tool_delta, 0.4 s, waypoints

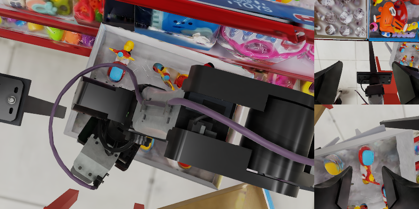R -56 846 3, -36 87 -34, -82 -13 55, 53. L -286 410 351, 9 89 44, 98 -1 -19, 87. Camera 948, 4 100 7, 100 -4 0

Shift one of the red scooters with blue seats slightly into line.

R486502533502500500499 L500500500
